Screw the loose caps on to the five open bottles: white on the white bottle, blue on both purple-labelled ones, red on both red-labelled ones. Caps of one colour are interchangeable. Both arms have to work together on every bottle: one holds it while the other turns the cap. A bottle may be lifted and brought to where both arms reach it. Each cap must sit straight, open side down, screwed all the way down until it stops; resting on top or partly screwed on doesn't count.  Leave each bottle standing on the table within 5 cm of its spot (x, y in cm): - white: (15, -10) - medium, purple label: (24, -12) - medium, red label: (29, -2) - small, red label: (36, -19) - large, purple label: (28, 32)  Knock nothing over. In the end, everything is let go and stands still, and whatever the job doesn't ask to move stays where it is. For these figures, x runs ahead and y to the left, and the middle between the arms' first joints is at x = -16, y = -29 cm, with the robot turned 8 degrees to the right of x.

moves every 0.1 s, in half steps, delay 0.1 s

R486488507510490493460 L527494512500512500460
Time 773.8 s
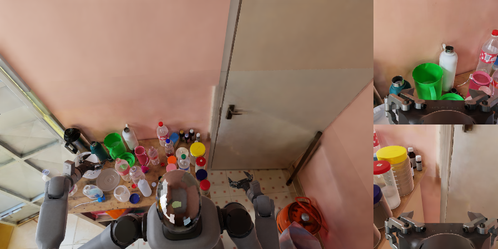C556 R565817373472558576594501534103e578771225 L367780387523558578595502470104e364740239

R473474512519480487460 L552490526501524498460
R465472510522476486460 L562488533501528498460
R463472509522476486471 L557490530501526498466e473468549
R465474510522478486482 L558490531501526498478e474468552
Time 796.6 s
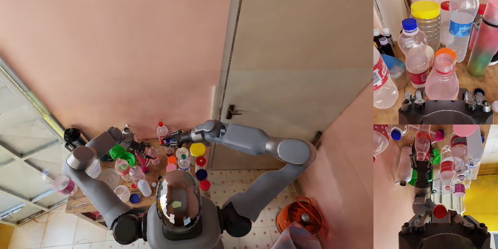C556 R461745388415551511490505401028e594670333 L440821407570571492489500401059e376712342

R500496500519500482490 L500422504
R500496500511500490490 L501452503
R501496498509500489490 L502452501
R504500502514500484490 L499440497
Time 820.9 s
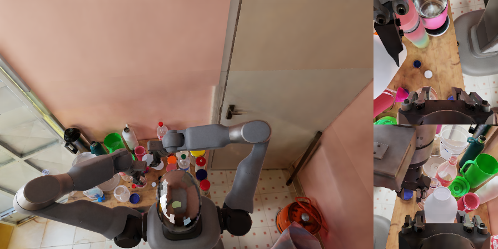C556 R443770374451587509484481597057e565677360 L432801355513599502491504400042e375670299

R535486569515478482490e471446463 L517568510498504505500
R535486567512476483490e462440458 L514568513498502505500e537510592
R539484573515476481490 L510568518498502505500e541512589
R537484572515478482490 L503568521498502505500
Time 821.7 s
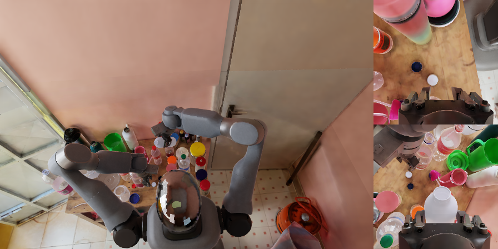C556 R458767399472595510445475580057e555665353 L437827362505600500488501401042e386679333

R524492539508484488490 L499540517500500504500
R522490543507484490490e501516516 L500544513
R512492527504492495490e513522519 L502524510
R508496517503494497490 L501518507499500502500e529502524
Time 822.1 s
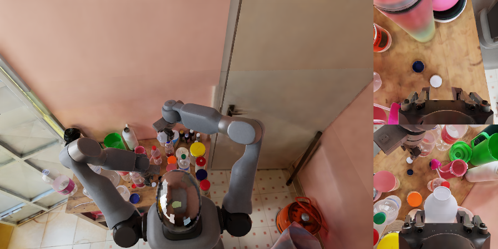C556 R462765406477597512436476573057e553666354 L437834365503600500488501401042e392682341

R510496518504490495490 L502520510e536502527
R509496519502492495490 L498522508
R510498518502494495490e505516513 L499520506499498502500
R507498514502494496490e510520516 L502516505
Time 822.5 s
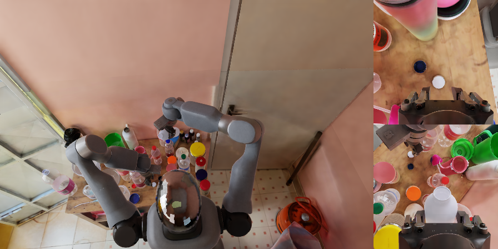C556 R464765409480597513431477568057e553668355 L437838366502600500488500401042e396683345

R504498511501496498490 L502512505e521502516
R506496511503496497490 L502512505e526500516
R507498510502496496490 L500512504501500503500
R508498510502496496490e507514510 L500512504
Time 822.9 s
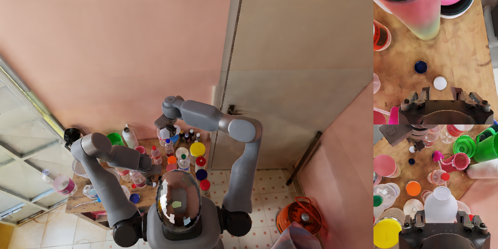C556 R465764411482597514428477566057e554670357 L437841367501600500489500401042e400684348

R505498509e508514510 L502508501
L502504501
hold
hold
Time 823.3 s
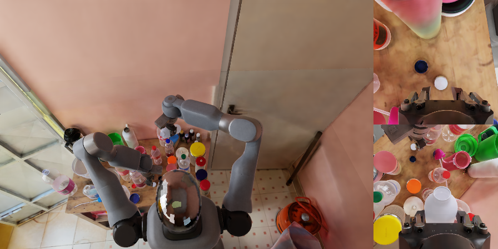C556 R466764412483597514427478564057e555672358 L437842367501600500489500401042e401685349

hold
L502516501
L504526502
L503526499
L503520499
L502518501
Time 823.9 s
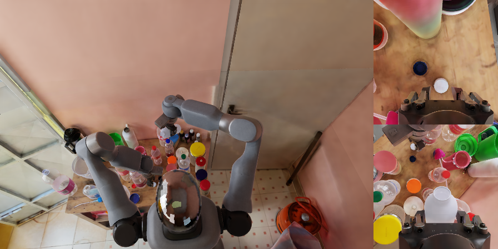C556 R466764413483597514427478564057e555672358 L437846367501600500489500401042e401688351

L502516501
L502510501
L500510500e512504508
L500512500e511508509
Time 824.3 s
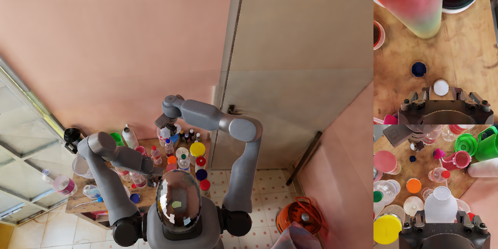C556 R466764413483597514427478564057e555672358 L438849367501600500489500401042e402691353

L498514499
L498508499
hold
hold
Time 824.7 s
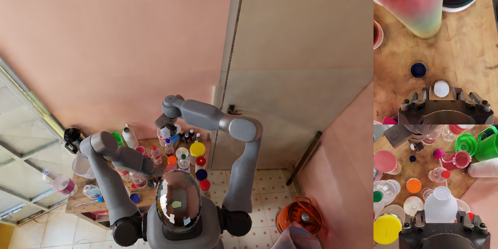C556 R466764413483597514427478564057e555672358 L437851367501600500489500401042e403692354

hold
L500500500500502500471
L500500500500502500471
L500500500500500500479
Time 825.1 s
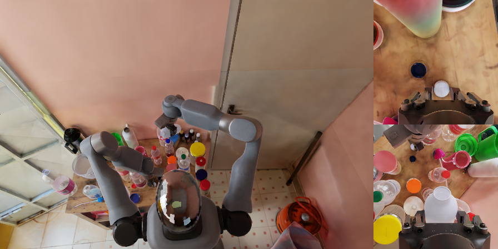C556 R466764413483597514427478564057e555672358 L437851367501600500488500401032e403691354

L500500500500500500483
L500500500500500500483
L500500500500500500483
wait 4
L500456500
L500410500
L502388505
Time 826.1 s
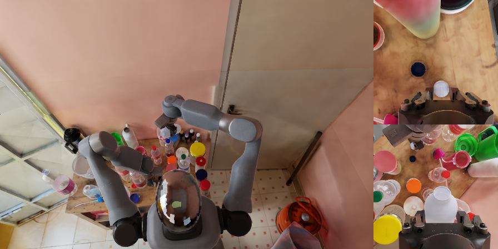C556 R466764413483597514427478564057e555672358 L437845367501600500488500401026e403687351

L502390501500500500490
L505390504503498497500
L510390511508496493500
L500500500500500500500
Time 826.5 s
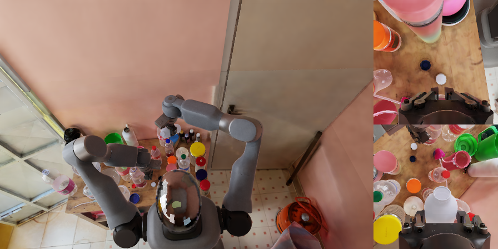C556 R466764413483597514427478564057e555672358 L438822368502600501489501401013e401671337

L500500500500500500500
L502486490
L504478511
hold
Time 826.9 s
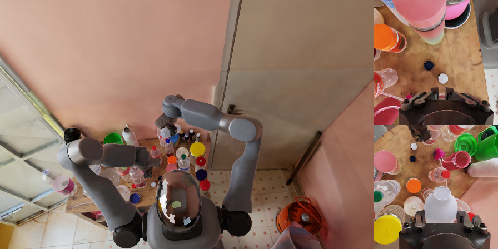C556 R466764413483597514427478564057e555672358 L438819369502600502490502401013e400668333

hold
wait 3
L499524497499508502528
L499548497500516504528
L497562497499520506520
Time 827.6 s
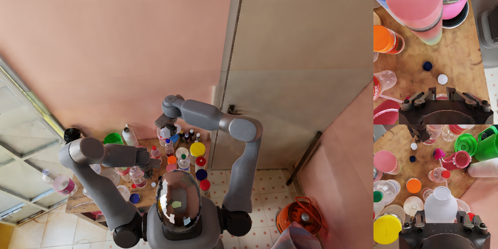C556 R466764413483597514427478564057e555672358 L438822368502600502486502401028e401669335

L497562497500520504505
L495562496500518504500
L495562496499518506500
L497556497500518504500e501550540
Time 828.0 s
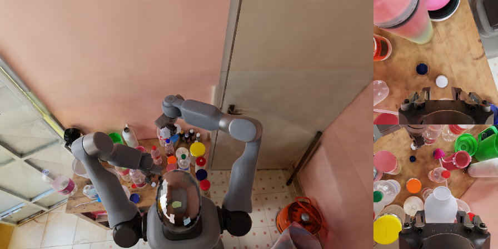C556 R466764413483597514427478564057e555672358 L438835368499600502472502404040e405677345

L496548498500516504500e493546530
L498538499501510503500
L501520503502506501500
L499518502501506503500
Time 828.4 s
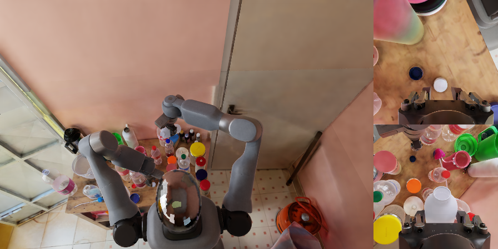C556 R466764413483597514427478564057e555672358 L437844367497600502462501407040e405685352

L499520502501506503500
L498520499499506502500e493522510
L497516503e490522507
L499516502500504500500
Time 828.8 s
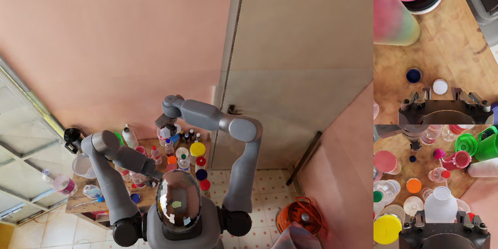C556 R466764413483597514427478564057e555672358 L437847366495600502458500409040e406688354

L499516502501506503500
L499516502
L499512502502504501500e496514505
L500506504e491510500
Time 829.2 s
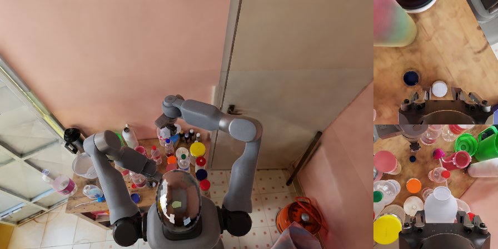C556 R466764413483597514427478564057e555672358 L437850366495600503456500410040e406691355

hold
hold
hold
hold
L500500500500500500472
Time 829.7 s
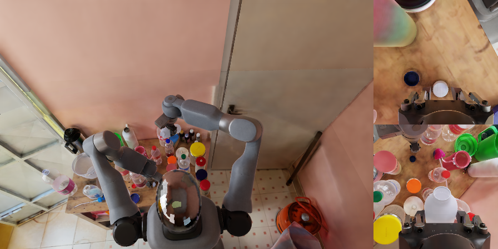C556 R466764413483597514427478564057e555672358 L437851367495600503455501411040e405692355

L500500500500500500472
L500500500500500500480
L500500500500500500483
L500500500500500500483
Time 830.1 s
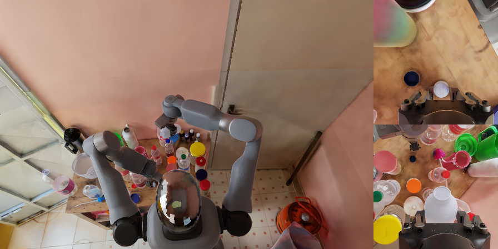C556 R466764413483597514427478564057e555672358 L437851367495600503455501411030e405690354

L500500500500500500483
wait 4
L503454499
L505410498
L512388503
L510390498
L511390505503498497490e472426417
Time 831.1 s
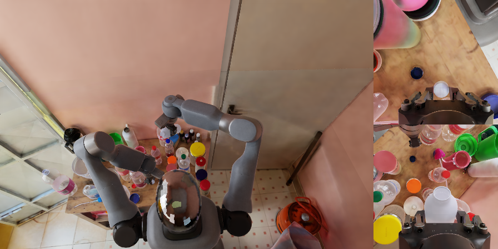C556 R466764413483597514427478564057e555672358 L438833366494600503455500411030e403678345

L513390510507496494490e463436408
L518392519513492491490
L520392523515490487490
L522394530519488482490
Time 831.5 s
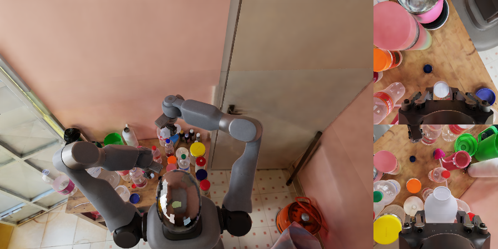C556 R466764413483597514427478564057e555672358 L440811369499600508460507409030e396665327

L523396537522486481490
L523398537523484480490
L524398539524484480490
L524398539524482480490
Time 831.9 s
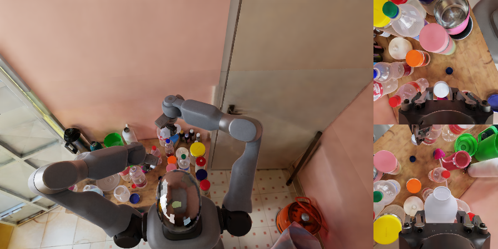C556 R466764413483597514427478564057e555672358 L445790376511597524473526407030e387662306

L526398540524484480490e462514423
L523398541524484480490
L524398539523484478490
L524396539525484479490
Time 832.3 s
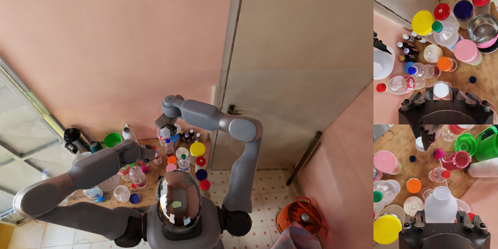C556 R466764413483597514427478564057e555672358 L450769384521589541490544411030e380664291

L523396541524482480490e499498449
L526398545524484480490e511488457
L522400548524484480490
L516444536514490489490
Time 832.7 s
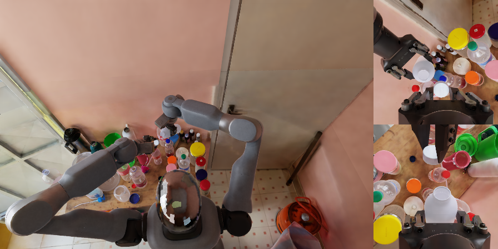C556 R466764413483597514427478564057e555672358 L455748393528577558509558419030e379664282

L511484525506496496490e528474502
L508506517e538468504
L502506514503498499490
L505504513
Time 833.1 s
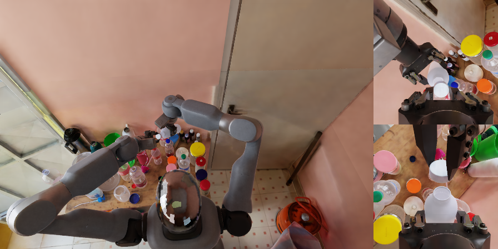C556 R466764413483597514427478564057e555672358 L457744397528573563514562422030e382661282

L506506511e525480507
L508504512503498499490e531476505
L501502512
hold
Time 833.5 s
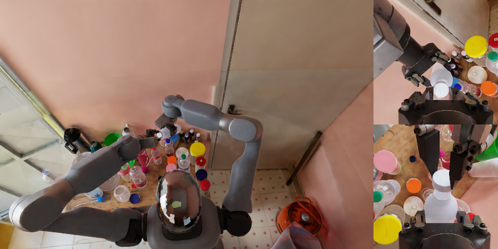C556 R466764413483597514427478564057e555672358 L458745400528571564515562423030e386658284

hold
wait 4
L502506505
L503512508
L503514508
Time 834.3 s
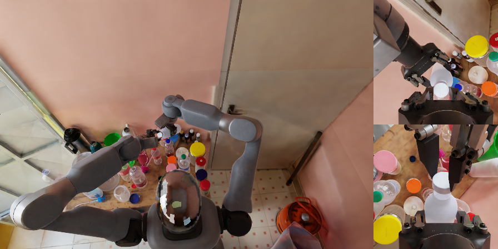C556 R466764413483597514427478564057e555672358 L459746401528571564516563424030e387658285

L504510511
L504510511
L504510511
L503510508e511492509
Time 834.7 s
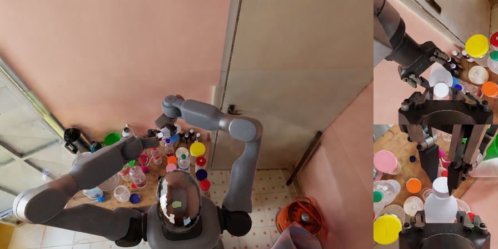C556 R466764413483597514427478564057e555672358 L459749402528571564516562423030e387657288

L502504505e510494502
hold
hold
hold
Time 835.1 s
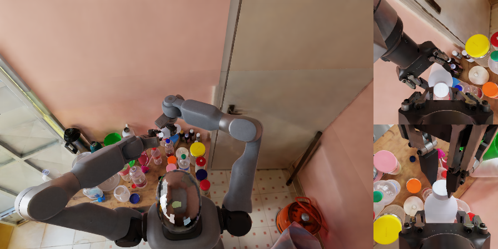C556 R466764413483597514427478564057e555672358 L460750403528571564515563424030e389656290

hold
L500502504
L501504507
L503508508
L502510510
L502510510
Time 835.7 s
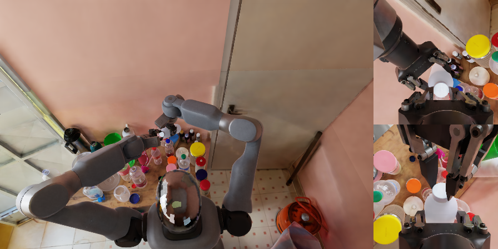C556 R466764413483597514427478564057e555672358 L461751404529571564515563424030e389656291

L500508509
R495498496 L498504505
R494496495 L497504503
R494496495 L497504503
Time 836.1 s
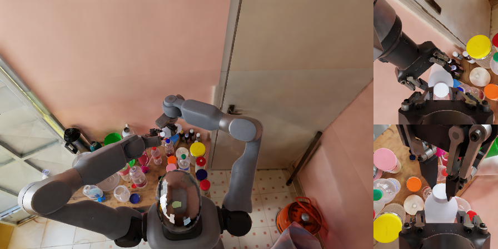C556 R467765414483598515427478565057e555672358 L462751405529571564515563424030e390656293

R494496493 L497504503
R493496492 L495504502
R493496492 L495504502
R493496492 L495504502
R493496492 L495504502
R493496492 L495504502
R493496492 L495504502
R493496492 L495504502
R493496492 L495504502
R493496492 L495504502
R493496492 L495504502506510511490
R493496492 L496504500511522520490
R493496492 L496504500512524523490
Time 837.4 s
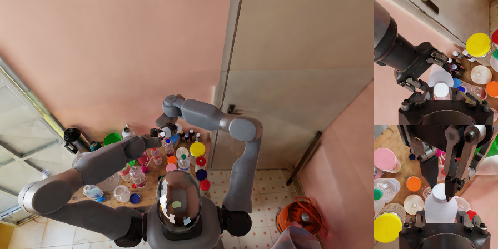C556 R467765414483597515427478565057e555672358 L462751406529570565507566425030e390656293

R493496492 L494502499512524523490
R494498493 L494502499512524523490
R495498496 L496502500513522524490
R497498497 L496502500513522524490
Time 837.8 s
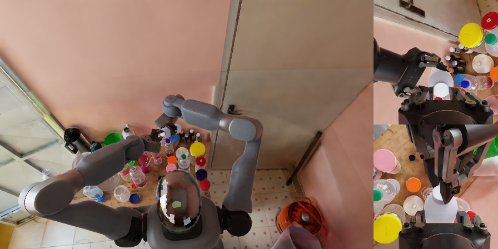C556 R466764413483597515427478565057e555672358 L462752405530569566482572432030e393654292

R497498497 L496502500513524524490e503498497
R497498497 L496502500512524523490e502498496
L496502500512524523490
L496502500513524524490
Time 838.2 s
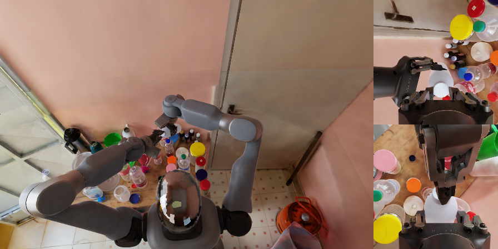C556 R466764413483597514427478565057e555672358 L462752405530568567458572445030e394653291

L496502500513524524490
L496502500507512514490
L496502500
hold
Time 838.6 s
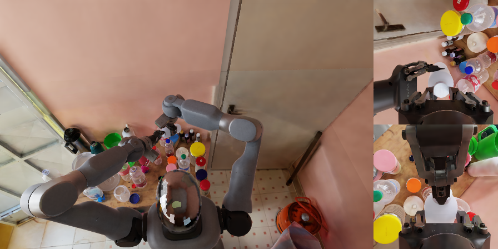C556 R466764413483597514427478565057e555672358 L462752405531567567443570457030e397652290

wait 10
L496502500513526526490
L496502500528554550490
L496502500531560556490
L494502499531560556490
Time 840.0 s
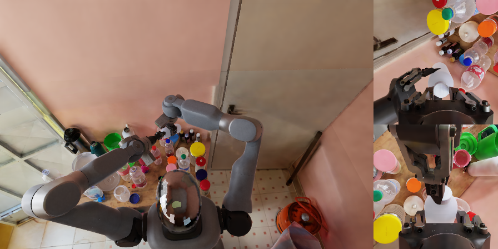C556 R466764413483597514427478565057e555672358 L462752405533566568419557484030e400650289

L493502501531560558490e511494496
L495502502531560558490e507496499
L495502502531560556490
L495502502531560556490
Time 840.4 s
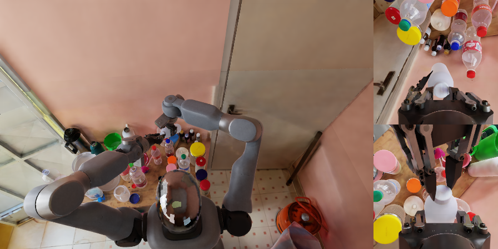C556 R466764413483597514427478565057e555672358 L462753404536564567408515536031e403648289

L494500504531560556490
L494498504531560558490
L494498504518534532490
R503502503 L497496503504506506490e489504499
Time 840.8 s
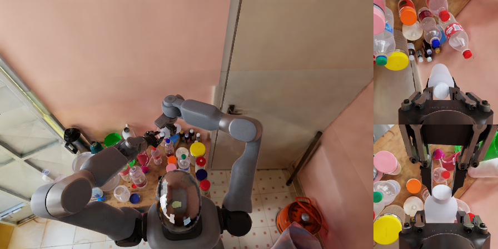C556 R465764412483597514427478564057e555671358 L461754404539565565434471569030e409646289

R503502503 L498498504e483506499
R503502503 L498498504
R503502503 L498498504
R504502502 L498498504
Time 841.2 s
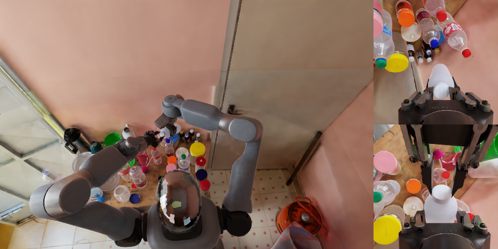C556 R465764412482597514427477564057e555671358 L461754404540565565436470570030e408646289

R504502502 L498498504
R504502502
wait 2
L499498502502500501516
L499498502502500501516
L500498500500500500513
L502500496
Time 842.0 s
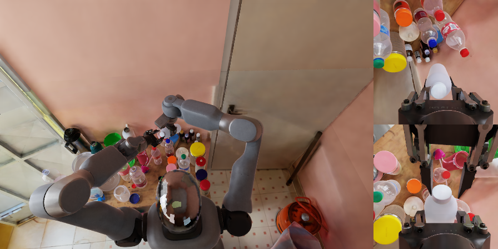C556 R466764412483597514427478564057e555671358 L460753405539565566435469569043e408647289

L502502495
L502502496
L502502496
R503516508501504507490 L491482481
R509532513501508512490 L482462463
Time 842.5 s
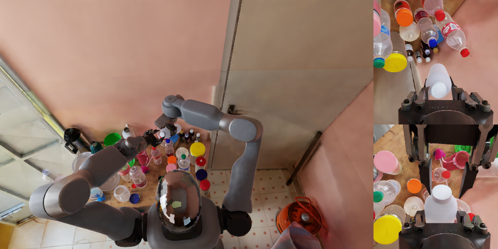C556 R466764413482597515427477565057e556672358 L460753403539565565436469570045e407647287

R502524477501514518490 L475464469498494495500
R484504444501518527490 L472478479494488489500
R475492425502516529490e579516486 L474490486491486485500
R479494426502516529490e574520483 L476494491491486485500
